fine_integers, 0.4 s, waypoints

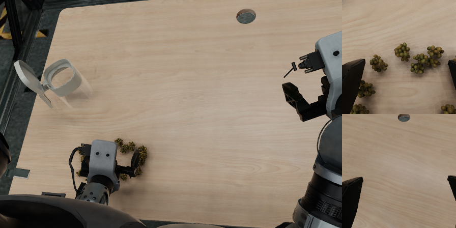R 301 -266 219, 71 35 -61, 39 -92 -7, 82. L 233 125 21, 84 7 -53, -6 -97 -21, 82. Camera 8 -195 718, 40 26 -88, 13 -96 -23
30103,-26554,21878,-25813,-4786,-12454,8180,23331,12479,2092,-26081,2328,-14244,8180

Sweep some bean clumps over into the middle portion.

30113,-26549,21895,-25810,-4790,-12461,8180,24380,5155,1862,-26593,5983,-14827,8180
